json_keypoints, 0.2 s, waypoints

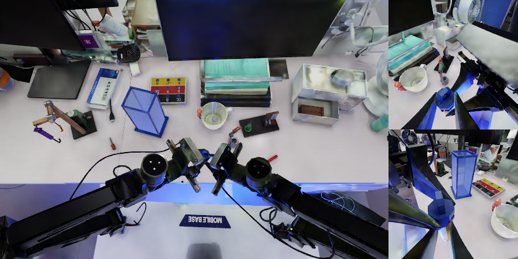R 198 2 172, 45 84 -31, 88 -47 0, 17. L 199 11 210, 52 -78 -35, -83 -56 0, 25. Camera 7 5 866, 38 5 -92, 5 -100 -4
{"right": {"points": [143.6, -98.3, 209.0, 181.5, 11.0, 172.2, 214.1, -6.5, 172.3]}, "left": {"points": [136.3, 104.0, 251.8, 180.4, -1.7, 209.8, 217.3, 23.2, 209.6]}}

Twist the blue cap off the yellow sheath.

{"right": {"points": [144.1, -98.8, 208.8, 191.0, 6.0, 172.4, 208.5, -3.7, 172.5]}, "left": {"points": [135.7, 105.1, 261.2, 191.6, 6.8, 219.8, 208.0, 18.2, 219.7]}}
